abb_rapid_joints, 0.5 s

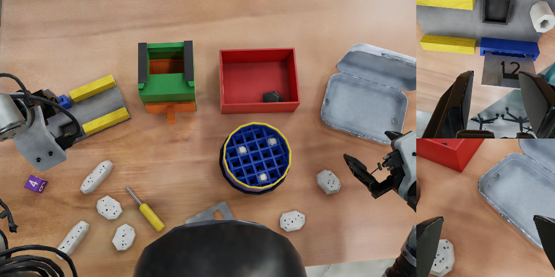R joints -7 -21 -42 -30 -15 51 82, 239 -270 92, 72 34 -60, 42 -91 -2, 82. L joints -60 75 -27 24 43 -62 -66, 325 293 110, 37 10 -92, -42 91 -7, 42. Camera 113 16 689, 25 -1 -97, -4 -100 0
T_ROB_R: MoveAbsJ [-6.8,-21.3,-41.8,-29.7,-15.1,50.5,82.0], vmax, fine, tool0;
T_ROB_R: g_MoveTo 81.6;
T_ROB_L: MoveAbsJ [-60.3,74.7,-27.2,24.1,43.1,-62.5,-65.5], vmax, fine, tool0;
T_ROB_L: g_MoveTo 41.7;

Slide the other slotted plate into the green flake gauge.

T_ROB_R: g_MoveTo 81.8;
T_ROB_L: MoveAbsJ [-55.3,75.5,-26.2,16.1,31.7,-55.1,-70.9], vmax, fine, tool0;
T_ROB_L: g_MoveTo 42.0;
